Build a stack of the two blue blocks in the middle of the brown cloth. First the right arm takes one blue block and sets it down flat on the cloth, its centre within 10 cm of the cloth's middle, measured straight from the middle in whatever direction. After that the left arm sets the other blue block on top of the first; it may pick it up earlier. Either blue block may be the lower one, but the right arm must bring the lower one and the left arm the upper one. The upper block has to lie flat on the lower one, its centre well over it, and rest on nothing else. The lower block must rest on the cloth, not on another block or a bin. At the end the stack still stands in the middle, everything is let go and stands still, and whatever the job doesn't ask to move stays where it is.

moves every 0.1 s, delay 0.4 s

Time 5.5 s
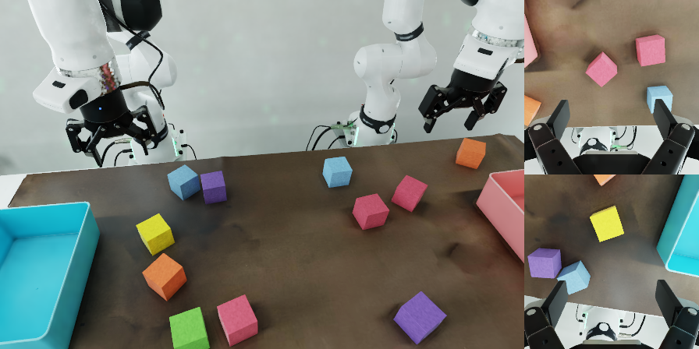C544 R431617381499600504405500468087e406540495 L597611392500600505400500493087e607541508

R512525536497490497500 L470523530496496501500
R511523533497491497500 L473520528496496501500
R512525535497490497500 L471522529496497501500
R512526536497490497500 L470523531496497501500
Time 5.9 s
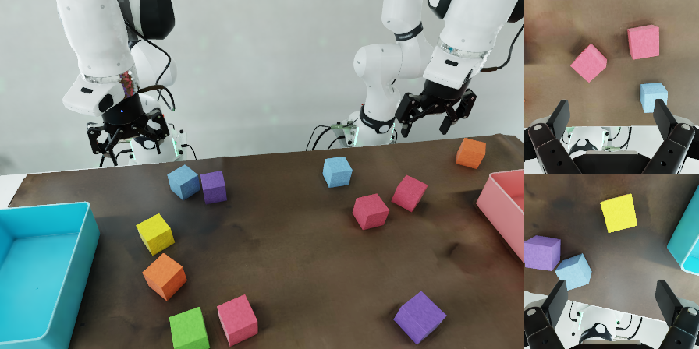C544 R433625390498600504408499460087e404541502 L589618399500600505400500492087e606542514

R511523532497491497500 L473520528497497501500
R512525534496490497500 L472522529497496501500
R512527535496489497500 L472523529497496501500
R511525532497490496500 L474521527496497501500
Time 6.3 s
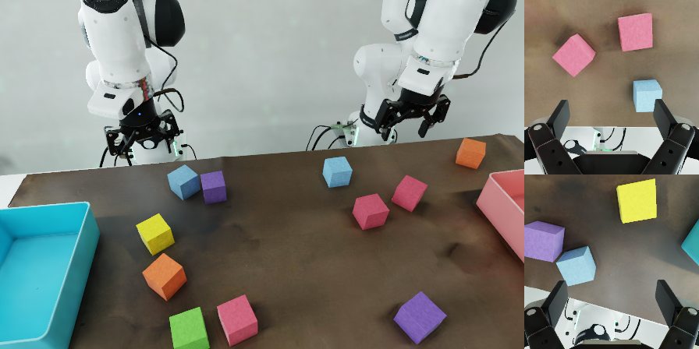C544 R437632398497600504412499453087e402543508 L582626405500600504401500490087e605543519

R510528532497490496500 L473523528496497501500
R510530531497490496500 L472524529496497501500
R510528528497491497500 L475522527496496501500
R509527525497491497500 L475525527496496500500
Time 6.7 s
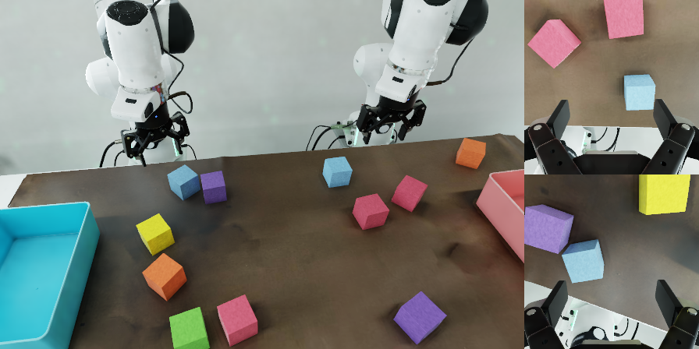C544 R440640407497600503417499445087e399545513 L574633412500600504401501488087e605544523

R507526522497492497500 L475526527496496500500
R506523518497492497500 L476526526497497501500
R504521513497493497500 L480525523497497501500
R503517508497494496500 L485521519497497501500
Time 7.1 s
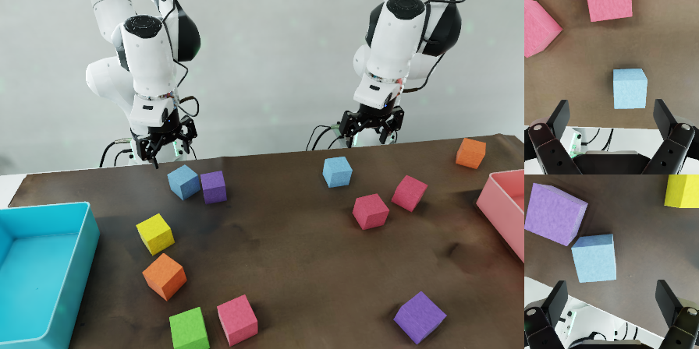C544 R443649415497600503422500438087e396547517 L567641419500600504401501487087e605544525

R503514505497495496500 L488518515497497501500
R503511504498496497500 L489515512497497501500
R503508504498497497500 L490510510497497501500
R504504503499498497500 L492509508498498501500
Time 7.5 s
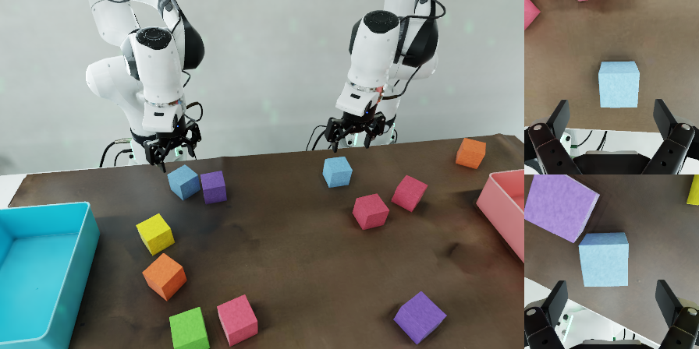C544 R444657419497600502426499433087e395547517 L561650425501600503401501485087e605545527

R504502502499498497500 L493508507498498502500
R504501502499498497500 L493509506498498502500
R504501502499498497500 L493510505499498502500
R504501502499498497500 L493511505
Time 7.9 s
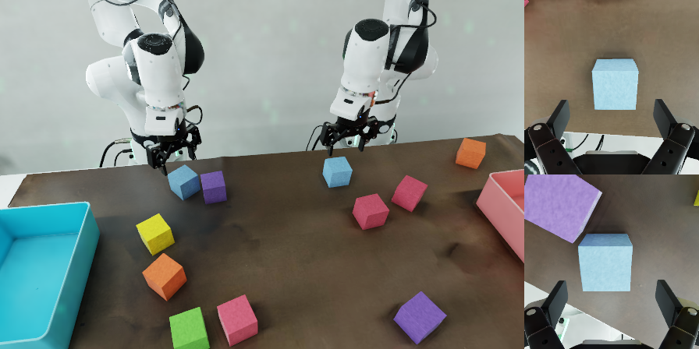C544 R444660420498600501428499431087e394547517 L559655427501600502401502484087e604545527

R502501501 L492510505
L492508504
L492506504
L492504504
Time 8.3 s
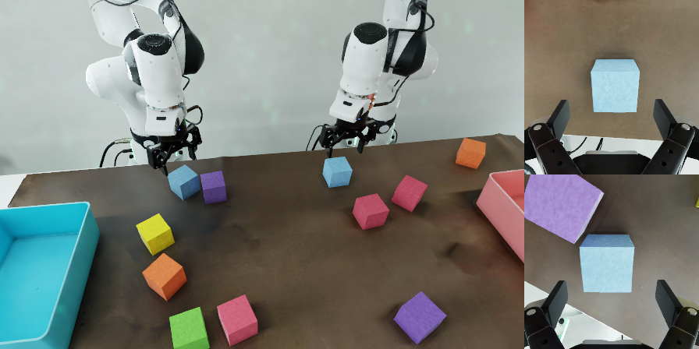C544 R445660420498600501428500430087e394547517 L559657427501600501401501484087e604545527

L492503504
L492503503
L492503503
L493503503
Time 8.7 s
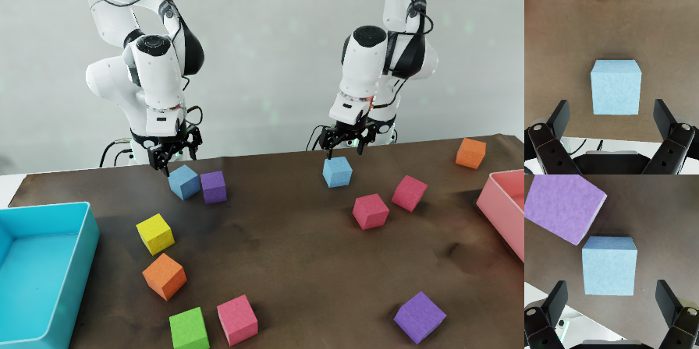C544 R445660420500600501429501430087e394547517 L559659428501600501401501484087e604545527

L495502503
L498501501
hold
hold
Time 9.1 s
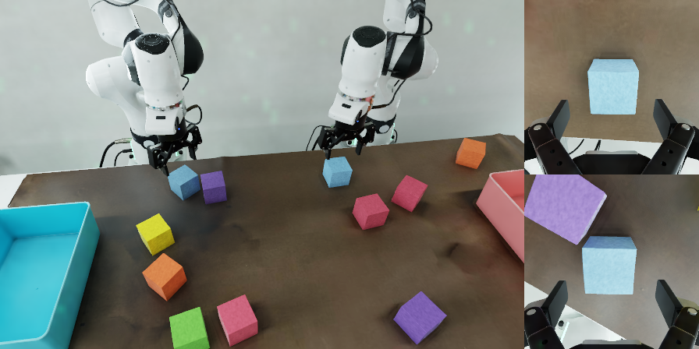C544 R445660420500600500429500430087e394548518 L558659428500600501402500483087e604545527

hold
R501510500 L500509499
R501519500 L500518499
R502529500 L500528499
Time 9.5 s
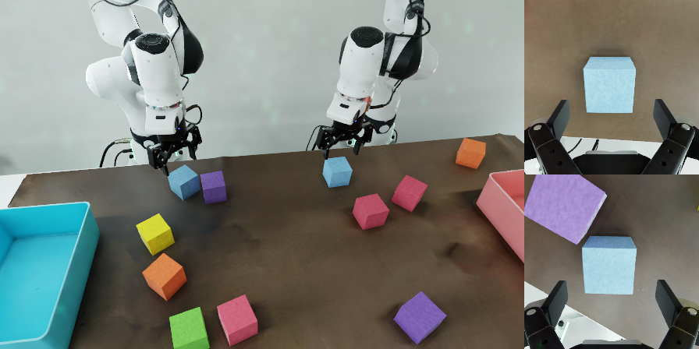C544 R445660420500600500429500430087e394548518 L557660429500600500402500482087e604545526

R502536499 L500534500
R503537499 L500533500
R503536498 L500530500
R504530498 L500523499
R504526498 L501518498
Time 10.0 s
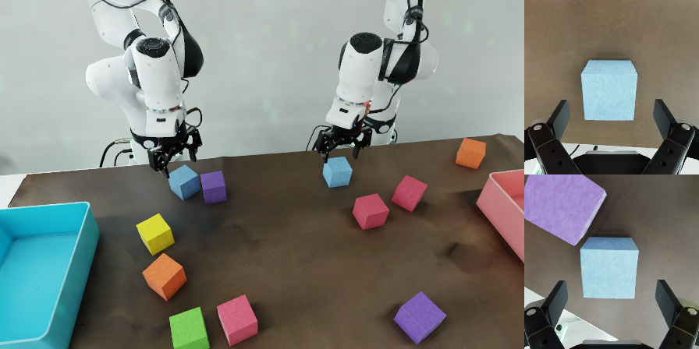C544 R445664421501600499429500430087e394547518 L557664428499600500402499482087e604544524

R504518498502501501460 L502511497500500499460
R504512498502501501460 L503505497499500499460
R504507498501501501460 L503501497499500499460
R504505497501501500460 L504499497499500499460
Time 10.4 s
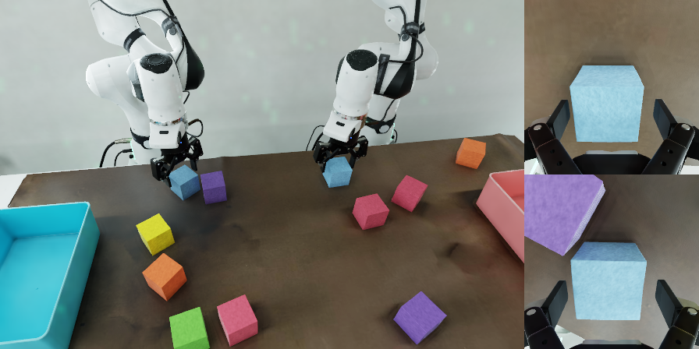C544 R444672421501600499429500429087e397545512 L556673429499600501402499482087e602542517

R504505497501501500460 L504499497499500499460
R504505497501501500460 L504499497499500499460
R503505498501501501460 L504499498499500499460
R503504498 L504499498
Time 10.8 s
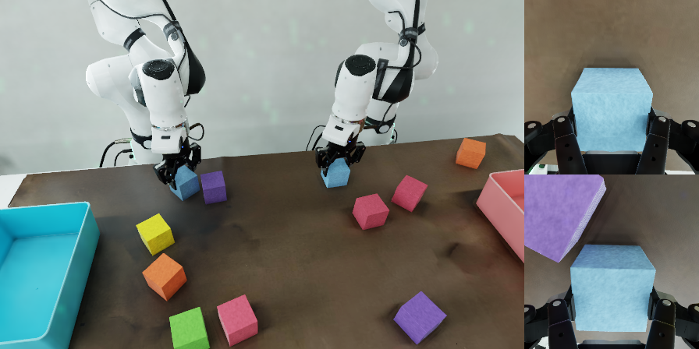C544 R445675421500600499429500429061e399543509 L556675429499600501402499482061e602542514

R503504498 L504498498
R503504498 L504498498
R503504498 L503498499
R502496498 L503491499
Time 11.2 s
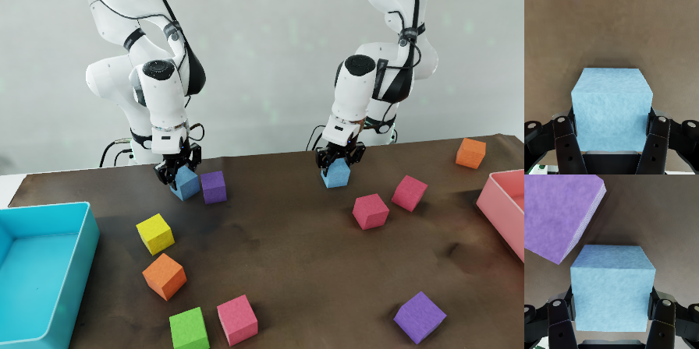C544 R445675421501600499429500429061e399543508 L556676429499600500402499482061e601542514

R502489498 L502484500
R502477498 L502472501
R502467499 L501462502
R501455500 L500452502
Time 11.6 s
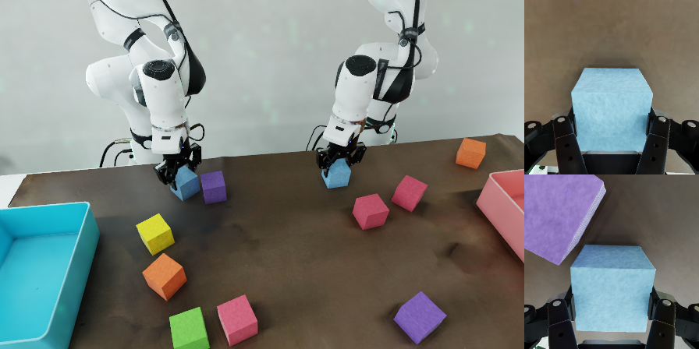C544 R445675421500600499429500429061e399543508 L556676428499600500402499481061e601542515

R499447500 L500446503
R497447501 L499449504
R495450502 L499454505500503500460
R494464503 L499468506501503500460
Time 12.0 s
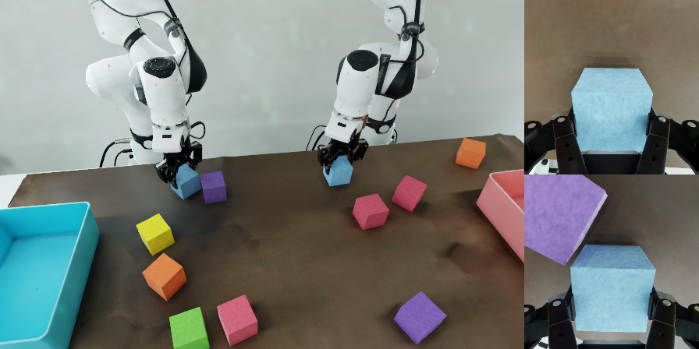C544 R446672420500600501429500429061e398544509 L557671428499600500402499480061e602543518

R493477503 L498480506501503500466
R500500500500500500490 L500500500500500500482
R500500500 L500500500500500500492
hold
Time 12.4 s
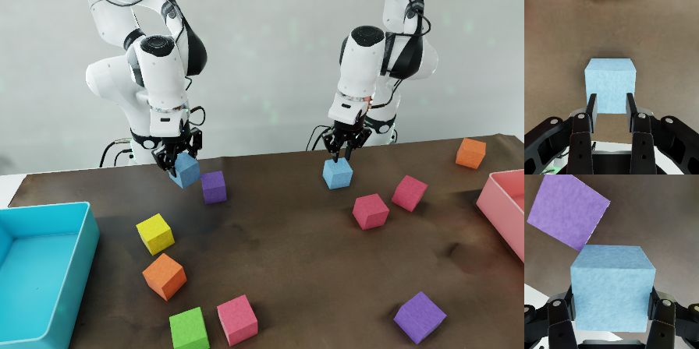C544 R447659420500600501429500429061e395546516 L557658427500600499402500479026e603545527

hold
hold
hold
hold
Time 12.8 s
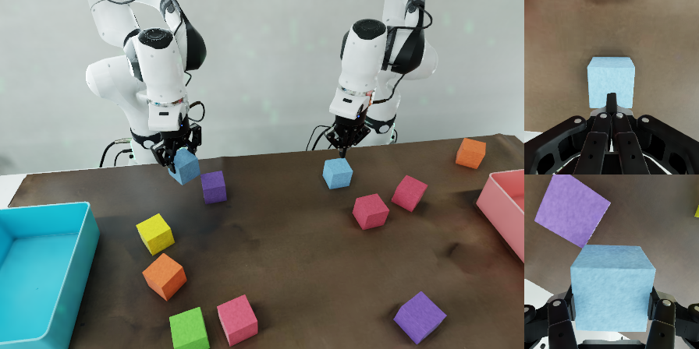C544 R447657420500600500429500429061e394548518 L557656427500600498402500479000e604545529

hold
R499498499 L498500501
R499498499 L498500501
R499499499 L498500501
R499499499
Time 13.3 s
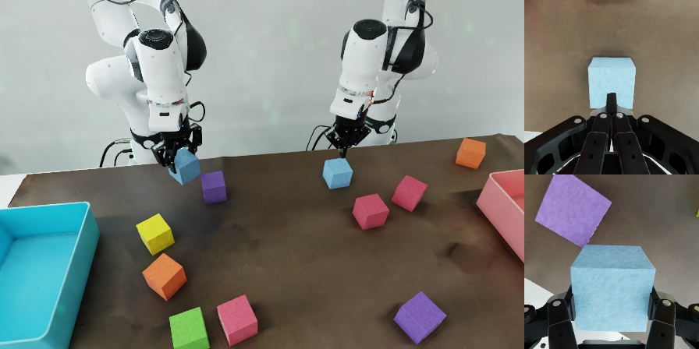C544 R448657420500600500430501429061e394548518 L558656427500600498402499479000e604545529

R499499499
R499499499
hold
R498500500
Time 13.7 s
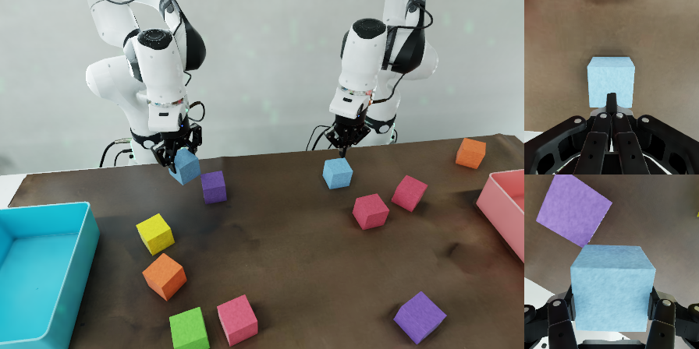C544 R448657420501600501429501429061e394547518 L557655427500600498402499479000e605545529

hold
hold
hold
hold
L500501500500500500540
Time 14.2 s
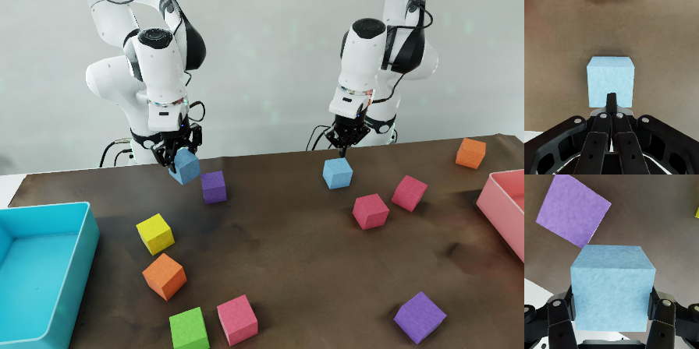C544 R448657420501600500429501429061e394547518 L557655427500600498402499479000e605545529

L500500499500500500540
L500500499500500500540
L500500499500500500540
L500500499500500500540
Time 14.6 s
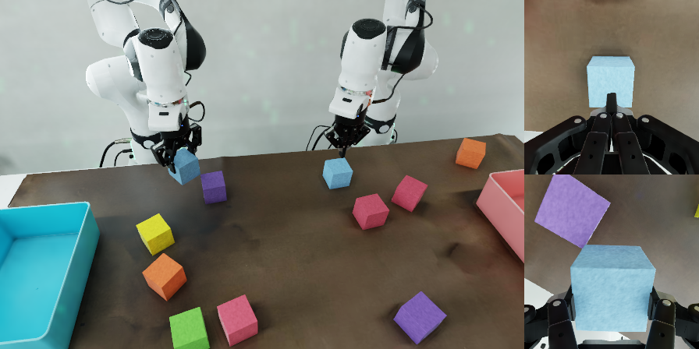C544 R447657420500600500429500429061e394547518 L557655427500600498402500479000e605545529

L500499499500500500540
L500499499500500500537
L500499499500500500525
L499499499500500500512
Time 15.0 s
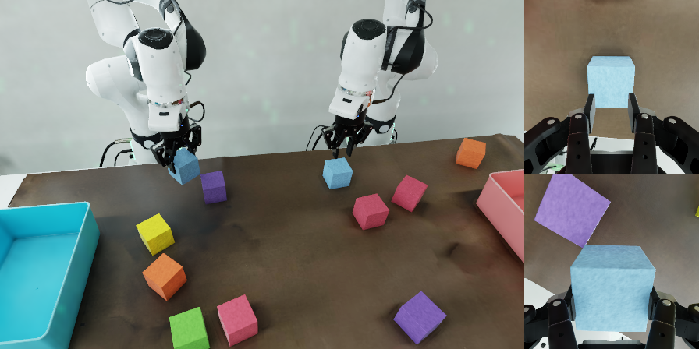C544 R447657420500600500429500429061e394547518 L557656427500600499402500479044e605545529

hold
hold
hold
hold
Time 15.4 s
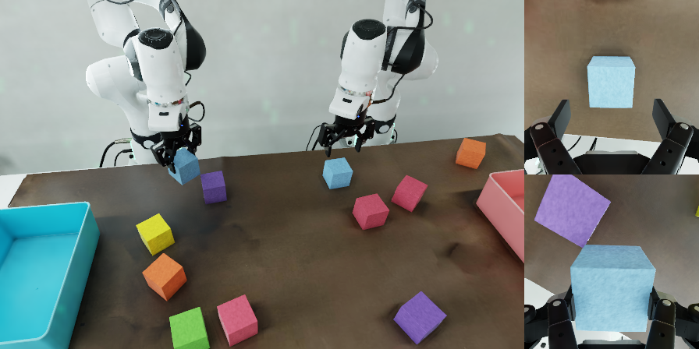C544 R447657420500600500429500429061e394547518 L557656427500600499402500479086e605545528

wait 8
L500512501
L500523501
L500536501501500500500
L501545501
L502545502
L502542501
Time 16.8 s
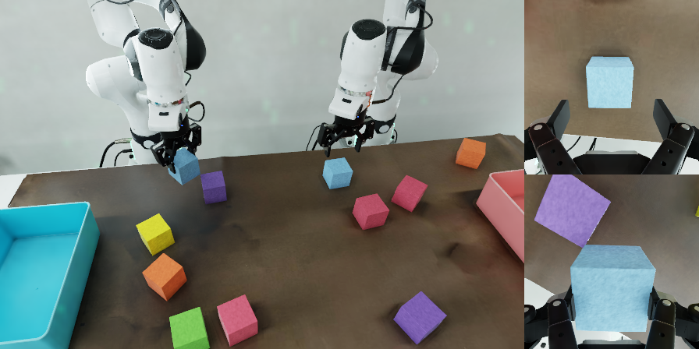C544 R447657420500600500429500429061e394547518 L557656427500600499402500479087e604545527

L502534501
L502527501
L503517501500500500460
L503509501499500500460
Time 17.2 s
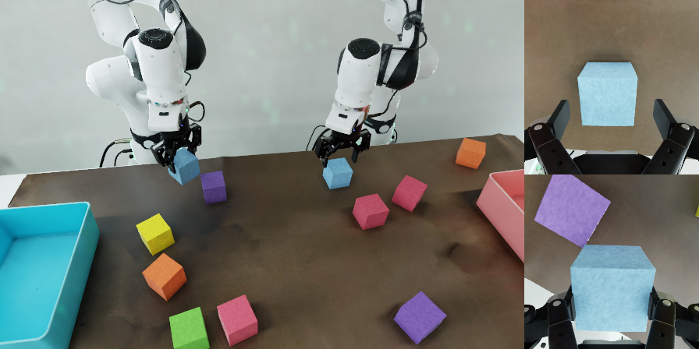C544 R447657420500600500429500429061e394547518 L557667427500600500402500480087e603543520

L504504500499500499460
L504501500498500499460
L504501500498500499460
L504501500498500500460
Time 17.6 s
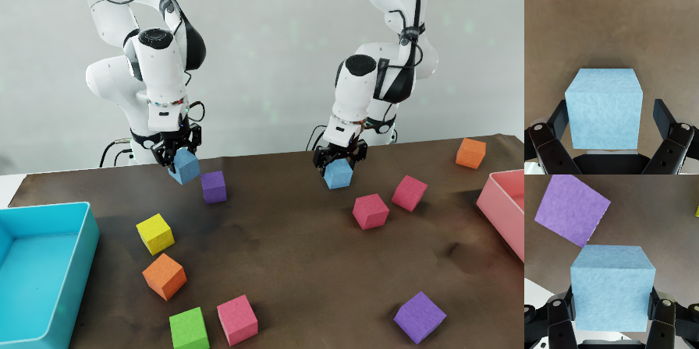C544 R447657420500600500429500429061e394547518 L556675427499600501402500480079e601542513

L504501500498499500460
L504500500
L504500500
L504500501
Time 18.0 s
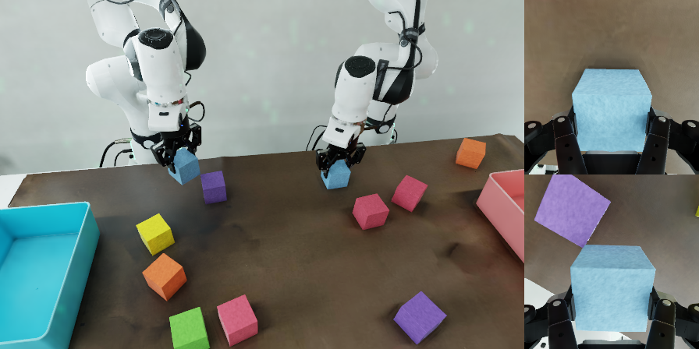C544 R447657420500600500429500429061e394547518 L556675427500600501402500480061e601542512

L504500501
L504493501
L504485501
L504474501
L504463502
L503452503
L502444503
L501445504
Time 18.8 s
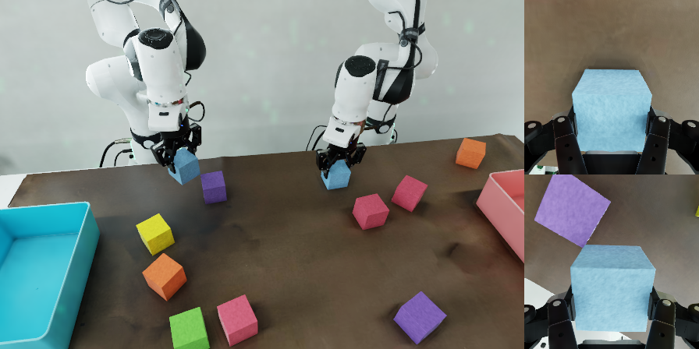C544 R447657420500600500429500429061e394547518 L556675427500600500402500479061e601542513

L500449506
L499464507
L498477508501503501490
L498487508502503501490
